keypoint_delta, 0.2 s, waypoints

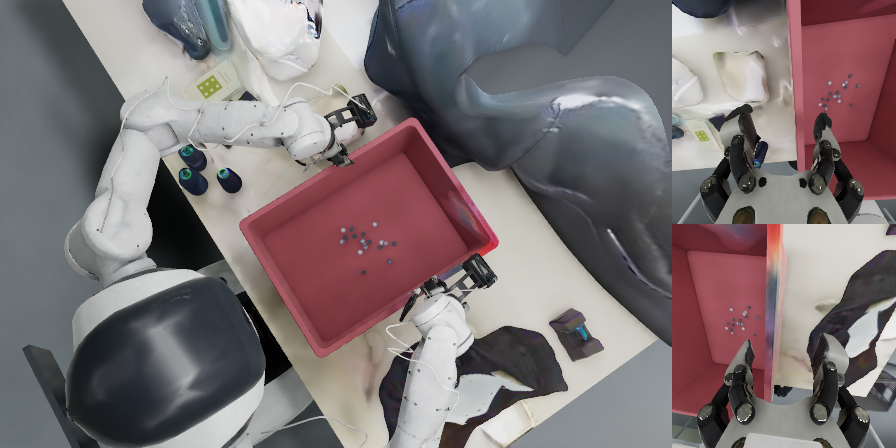R 233 1204 28, 22 94 28, 62 9 -78, 82. L -1 1204 369, 33 93 14, 44 -2 -90, 79. Camera 1477, -1 99 15, 100 1 0

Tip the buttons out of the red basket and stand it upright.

R504499534498512475483501481 L539498503479507501480505489
